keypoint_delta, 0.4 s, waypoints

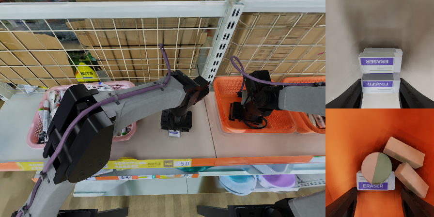R 308 538 291, 7 96 27, 98 -1 -22, 53. L 46 526 235, -1 100 -2, 99 1 -10, 41. Camera 554, 0 85 53, 100 0 0

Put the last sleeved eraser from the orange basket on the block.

R498500507495497507504499503 L501502504491500501512501499
